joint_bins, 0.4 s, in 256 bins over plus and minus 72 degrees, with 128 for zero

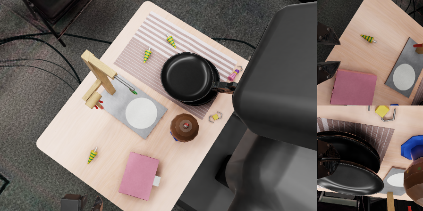R joints 51 -34 28 -105 71 23 -14, 142 -201 88, 76 19 -62, 60 15 79, 4. L joints 13 102 -38 -116 46 7 -15, 267 373 205, 22 -37 -90, -87 -50 0, 33. Camera 162 154 1058, 12 -17 -98, -83 -56 0

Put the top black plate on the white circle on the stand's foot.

107 125 134 128 133 118 147 0 128 128 128 128 128 128 128 80
